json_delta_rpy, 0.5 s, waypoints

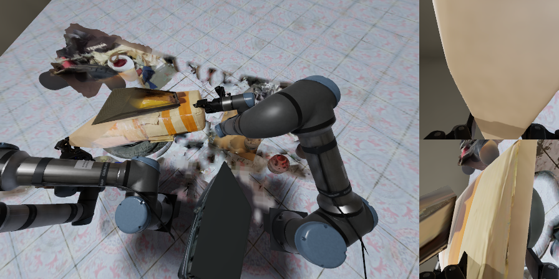R 551 194 307, -3 95 -31, 21 -30 -93, 68. L 285 860 306, 80 56 -22, -18 -13 -97, 53. Camera 84 5 1017, 37 11 -92, 12 -99 -7

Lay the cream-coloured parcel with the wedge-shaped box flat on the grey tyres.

{"right": {"position": {"x": 42.9, "y": 142.1, "z": -17.9}, "rotation": {"roll": 0.3, "pitch": 0.3, "yaw": 9.2}, "grip": 0.31}, "left": {"position": {"x": -58.3, "y": 88.4, "z": -20.3}, "rotation": {"roll": -0.4, "pitch": 0.1, "yaw": 8.9}, "grip": 0.17}}
